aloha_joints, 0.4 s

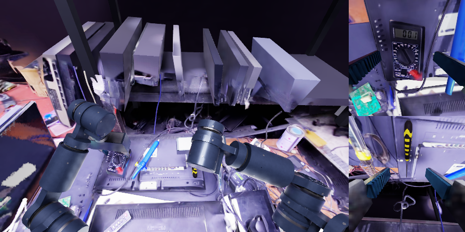R joints 150 -108 23 71 27 -101 68, 547 -81 144, 41 1 -91, -5 100 -1, 63. L joints 38 110 -68 -74 -1 117 -22, 553 249 126, 20 -3 -98, -14 -99 0, 88. Torso joints 567. Base. Camera 151 -1 719, 73 1 -68, 0 -100 -1
[0.671, 1.920, -1.187, -1.285, -0.025, 2.035, -0.391, 0.96, 2.622, -1.890, 0.410, 1.245, 0.469, -1.756, 1.188, 0.69, 0.567, 0.000, 0.000, 0.000]

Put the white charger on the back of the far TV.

[0.736, 2.062, -1.062, -1.539, 0.216, 2.238, -0.437, 0.96, 2.622, -1.890, 0.410, 1.245, 0.469, -1.756, 1.188, 0.69, 0.567, 0.000, 0.000, 0.000]
